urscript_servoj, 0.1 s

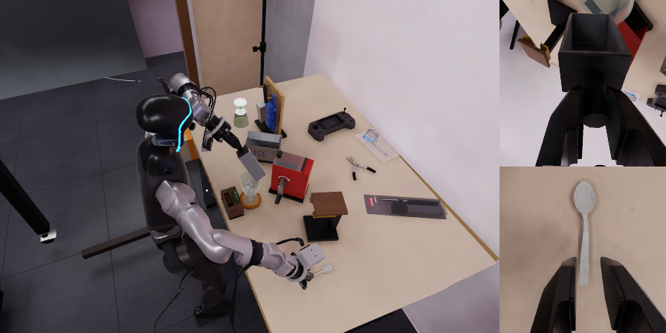R joints -61 -85 79 31 85 23 18, 319 -385 42, 58 -5 -81, 10 -98 14, 21. L joints -113 75 -63 -46 6 4 -62, 238 8 252, 58 -46 -67, 17 87 -45, 17. Camera 29 -636 965, 23 60 -77, 93 -36 0
servoj([-1.0609, -1.4844, 1.3826, 0.5452, 1.4832, 0.4039, 0.3152]) # right
rq_move(190) # right
servoj([-1.9702, 1.3037, -1.1032, -0.8025, 0.1036, 0.0620, -1.0850]) # left
rq_move(202) # left

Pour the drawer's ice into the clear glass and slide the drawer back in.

rq_move(194) # right
servoj([-1.9848, 1.2790, -1.0995, -0.7252, 0.0248, 0.0764, -1.1256]) # left
rq_move(255) # left
